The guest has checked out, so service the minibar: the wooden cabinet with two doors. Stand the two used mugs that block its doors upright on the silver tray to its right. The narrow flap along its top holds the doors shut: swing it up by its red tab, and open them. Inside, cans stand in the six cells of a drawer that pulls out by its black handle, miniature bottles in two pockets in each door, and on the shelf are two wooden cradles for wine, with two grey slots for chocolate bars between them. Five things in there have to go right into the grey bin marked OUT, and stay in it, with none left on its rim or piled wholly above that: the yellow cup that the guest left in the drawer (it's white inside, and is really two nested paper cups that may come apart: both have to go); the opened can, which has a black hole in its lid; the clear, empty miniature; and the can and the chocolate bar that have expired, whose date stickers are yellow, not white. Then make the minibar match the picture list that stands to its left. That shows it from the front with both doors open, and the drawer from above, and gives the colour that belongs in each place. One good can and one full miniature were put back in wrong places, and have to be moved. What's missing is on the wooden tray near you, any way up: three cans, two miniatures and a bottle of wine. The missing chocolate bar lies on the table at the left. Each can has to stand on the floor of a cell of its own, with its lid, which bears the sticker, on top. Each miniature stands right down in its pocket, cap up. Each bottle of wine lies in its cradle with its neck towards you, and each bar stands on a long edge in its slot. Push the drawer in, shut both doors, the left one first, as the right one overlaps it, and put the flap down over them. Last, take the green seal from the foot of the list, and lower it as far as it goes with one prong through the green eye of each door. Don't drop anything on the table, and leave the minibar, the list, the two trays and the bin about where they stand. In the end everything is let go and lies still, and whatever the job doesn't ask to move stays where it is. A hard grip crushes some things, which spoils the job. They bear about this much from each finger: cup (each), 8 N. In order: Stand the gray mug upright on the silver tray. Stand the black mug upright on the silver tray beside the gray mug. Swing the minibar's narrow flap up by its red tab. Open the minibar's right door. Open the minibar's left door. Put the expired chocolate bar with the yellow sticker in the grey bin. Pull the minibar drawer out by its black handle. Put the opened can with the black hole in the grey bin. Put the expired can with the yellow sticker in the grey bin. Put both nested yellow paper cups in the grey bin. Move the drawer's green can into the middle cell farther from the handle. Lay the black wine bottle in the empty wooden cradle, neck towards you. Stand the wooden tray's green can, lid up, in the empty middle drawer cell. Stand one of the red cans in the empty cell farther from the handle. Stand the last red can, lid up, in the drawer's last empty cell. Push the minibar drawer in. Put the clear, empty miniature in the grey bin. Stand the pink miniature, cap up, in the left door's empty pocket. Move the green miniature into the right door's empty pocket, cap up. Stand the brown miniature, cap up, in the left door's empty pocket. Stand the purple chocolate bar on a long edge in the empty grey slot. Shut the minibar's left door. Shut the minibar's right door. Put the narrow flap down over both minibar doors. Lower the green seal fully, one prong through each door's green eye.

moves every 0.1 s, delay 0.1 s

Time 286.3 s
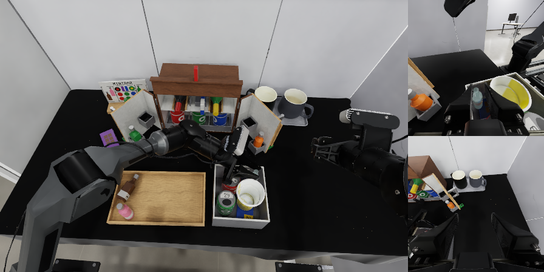C555 R574602321507569572599502489070 L538631316587538469467499406022

hold
L492489502
L483477504
R492500507502497499500 L472472509499497503500
R483500514503493498500 L465471513498494506500
R480499518504492498500 L466478512497493508500
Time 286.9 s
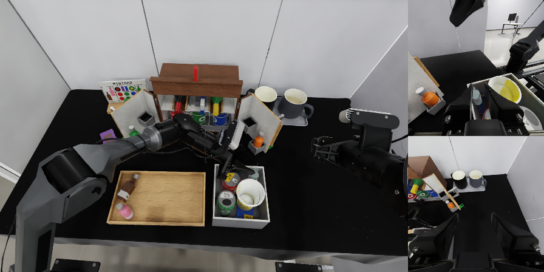C555 R574601321506568573600501491070 L533625318587539470468499405022

R473500520505490497495 L467487512496491509500
R466500522506488497495 L467492511495489510500
R461500524507486497500 L466494512495488511500
R459501521507486498500 L466494513496487511500
